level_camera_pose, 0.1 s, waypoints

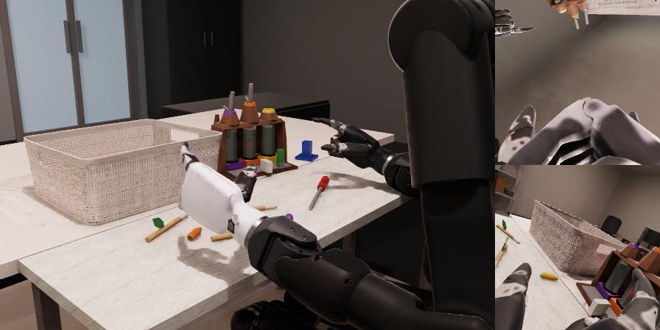R 163 234 1059, -97 -15 -20, -13 -41 90, 93, tips 6 68 173, 6 177 174, -12 101 122, -23 102 122, -37 101 124. L -44 205 750, 20 -42 88, -95 -30 7, 96, tips 28 80 163, 28 195 163, 30 111 106, 50 114 101, 65 118 97. Camera 357, 0 28 96, 100 0 0
R541558515403485480487459590093t500500500i500500500m500500500r500500500l500500500 L489551438520458588405470507096t500500500i500500500m500500500r500500500l500500500

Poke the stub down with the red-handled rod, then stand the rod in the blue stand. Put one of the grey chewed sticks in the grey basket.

R541559515403489477484458589072t500504500i500494503 L488550440520458588405470507073t500505501i501493503
